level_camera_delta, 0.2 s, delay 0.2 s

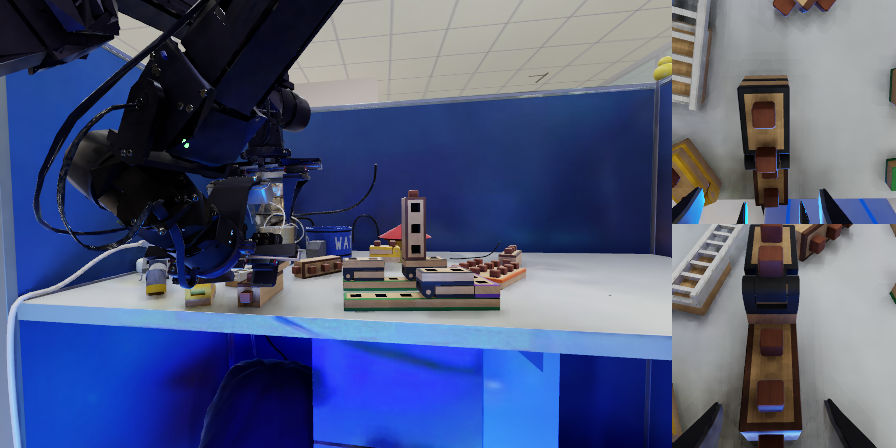R -114 84 394, 13 51 85, 99 0 -15, 49. L -103 7 481, 3 100 3, 99 -3 -16, 55. Camera 124, 0 4 100, 100 1 0

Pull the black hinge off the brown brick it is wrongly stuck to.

R500500500501501500501 L500514497497499503499
